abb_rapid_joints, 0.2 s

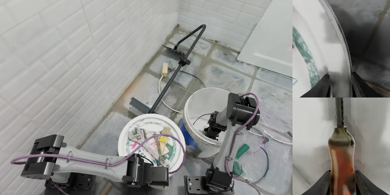R joints -16 136 50 -10 0 -93, 253 -382 35, -10 2 -99, 97 -22 -11, 27. L joints -92 98 69 -51 -6 8, 8 -30 289, 10 -17 -98, -98 14 -13, 24. Camera -108 -19 1077, 55 1 -84, 4 -100 2
T_ROB_R: MoveAbsJ [-15.7,135.9,50.5,-10.5,0.3,-92.7], vmax, fine, tool0;
T_ROB_R: g_MoveTo 27.0;
T_ROB_L: MoveAbsJ [-91.5,97.9,68.6,-50.9,-6.0,7.6], vmax, fine, tool0;
T_ROB_L: g_MoveTo 23.5;

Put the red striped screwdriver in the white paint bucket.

T_ROB_R: MoveAbsJ [-15.8,135.9,50.5,-11.0,0.4,-92.7], vmax, fine, tool0;
T_ROB_R: g_MoveTo 38.7;
T_ROB_L: g_MoveTo 0.0;
